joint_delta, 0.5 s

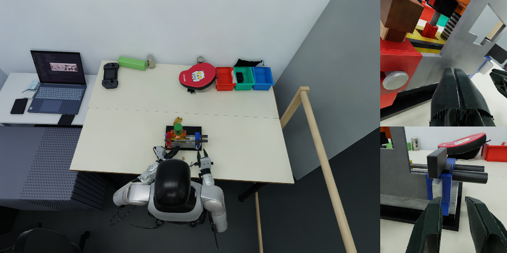R joints 24 -14 19 -18 5 -10 -3, 269 -109 74, 98 21 -1, 21 -98 1, 23. L joints -3 38 -48 -12 -55 -15 -3, 280 16 78, 76 -65 0, -56 -66 50, 0. Camera -155 -40 1126, 48 0 -88, 3 -100 2

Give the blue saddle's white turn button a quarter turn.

R500516524512478491493501
